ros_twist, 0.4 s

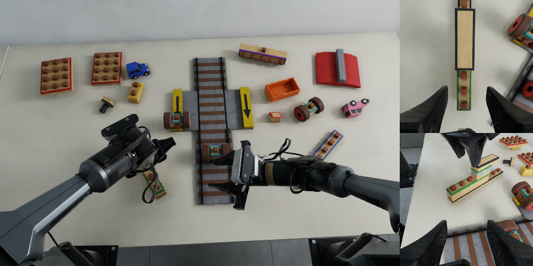R 201 -10 122, 17 85 -50, 98 -19 1, 55. L 238 167 132, 25 11 -96, 47 -88 2, 54. Camera -25 34 827, 43 -1 -90, -3 -100 0

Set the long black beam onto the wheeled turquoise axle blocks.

right_twist: {linear: {x: 0.002, y: 0.001, z: 0.002}, angular: {x: 0.00, y: -0.01, z: 0.00}}
right_gripper: {position: 0.056}
left_twist: {linear: {x: -0.008, y: 0.002, z: -0.069}, angular: {x: 0.01, y: 0.04, z: 0.02}}
left_gripper: {position: 0.056}
